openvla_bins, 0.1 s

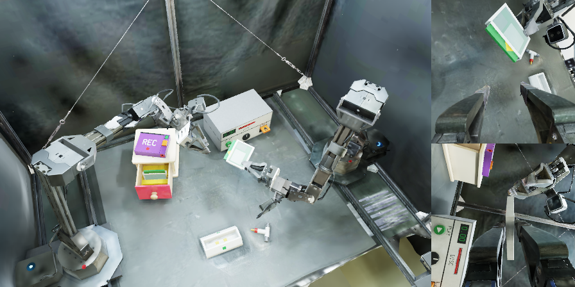R 94 66 1073, -88 -39 26, -12 -35 -93, 10. L -31 13 1079, 73 55 40, 9 51 -86, 38. Camera 1075, 0 -61 -80

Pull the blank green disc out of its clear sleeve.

128 128 128 128 128 128 0 131 127 129 116 121 123 161
